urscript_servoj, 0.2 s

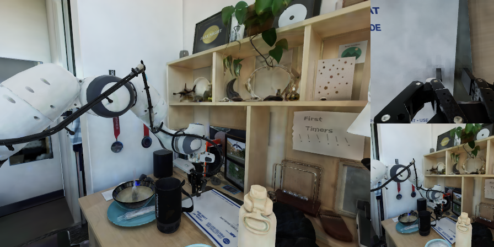R joints 3 47 4 -84 -5 131 15, 713 76 40, 0 0 -100, 14 99 0, 35. Camera 164 -482 484, 65 75 -12, 76 -65 -1
servoj([0.0528, 0.8283, 0.0637, -1.4700, -0.0788, 2.2921, 0.2664])
rq_move(156)

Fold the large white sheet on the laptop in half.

servoj([0.0502, 0.8457, 0.0643, -1.4597, -0.0805, 2.2993, 0.2560])
rq_move(255)
